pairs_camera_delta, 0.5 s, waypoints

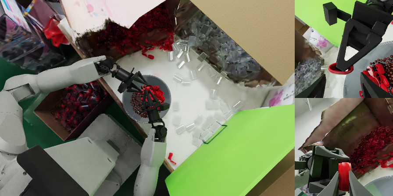R -1 -32 1001, -26 -96 -4, 71 -22 67, 14. L -21 -52 1007, 85 50 15, -48 65 59, 54. Camera 1225, -1 -11 -99

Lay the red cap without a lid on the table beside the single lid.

R: position x=+0 y=+0 z=+0 rotation rx=+0.0 ry=+0.0 rz=+0.0 grip=-14 | L: position x=+16 y=+9 z=+0 rotation rx=-0.2 ry=-0.2 rz=+0.2 grip=+1
